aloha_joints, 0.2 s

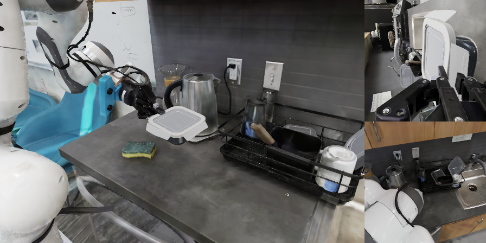R joints 12 17 24 -119 -54 75 61, 446 47 187, -6 -95 -31, 6 31 -95, 17. Camera -56 -410 506, 71 53 -46, 57 -82 -5
[0.216, 0.301, 0.416, -2.071, -0.951, 1.307, 1.060, 0.19]

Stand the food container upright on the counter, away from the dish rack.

[0.220, 0.411, 0.416, -2.018, -0.908, 1.338, 1.107, 0.00]
